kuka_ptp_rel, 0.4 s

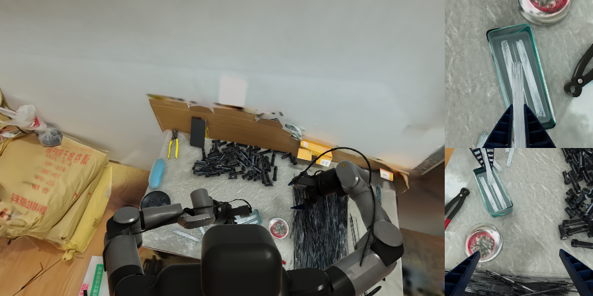R joints -46 -73 46 -65 59 -75 -6, 394 -311 172, 2 59 -81, 100 -4 0, 98. L joints -60 32 -74 -94 -118 -50 -82, 323 -71 68, 7 -49 -87, -99 -14 0, 12. Camera -12 15 1313, 49 -3 -87, -4 -100 2

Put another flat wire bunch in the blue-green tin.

R: GRIP(97.6)
L: PTP_REL {A1 1.08, A2 -4.45, A3 0.85, A4 0.60, A5 -8.36, A6 -1.24, A7 -11.21}
L: GRIP(0.0)
